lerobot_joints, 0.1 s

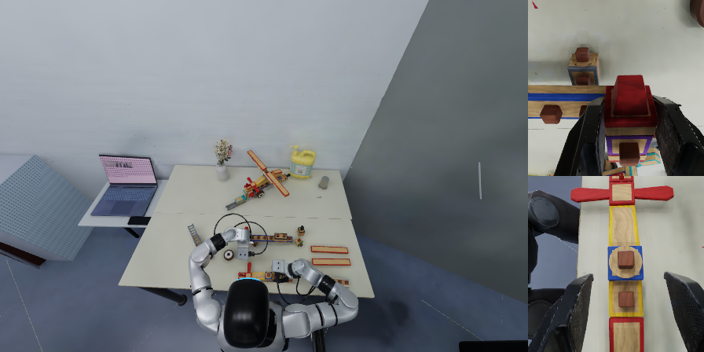R joints -32 -78 38 -36 43 31 44, 191 -76 88, 1 69 -73, 100 -2 0, 50. L joints -93 41 -80 18 22 -37 -71, 338 64 98, 27 2 -96, 0 100 2, 31. Camera -57 -44 1066, 65 2 -76, 3 -100 -1
{"right_j1.pos": -31.9, "right_j2.pos": -77.7, "right_j3.pos": 37.8, "right_j4.pos": -36.5, "right_j5.pos": 43.1, "right_j6.pos": 30.7, "right_j7.pos": 43.7, "right_grip.pos": 61, "left_j1.pos": -92.8, "left_j2.pos": 41.1, "left_j3.pos": -80.0, "left_j4.pos": 17.5, "left_j5.pos": 21.9, "left_j6.pos": -37.5, "left_j7.pos": -70.5, "left_grip.pos": 38}

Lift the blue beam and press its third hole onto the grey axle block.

{"right_j1.pos": -31.9, "right_j2.pos": -77.7, "right_j3.pos": 37.8, "right_j4.pos": -36.5, "right_j5.pos": 43.1, "right_j6.pos": 30.7, "right_j7.pos": 43.7, "right_grip.pos": 62, "left_j1.pos": -93.9, "left_j2.pos": 39.3, "left_j3.pos": -79.8, "left_j4.pos": 21.9, "left_j5.pos": 21.6, "left_j6.pos": -39.6, "left_j7.pos": -69.6, "left_grip.pos": 0}
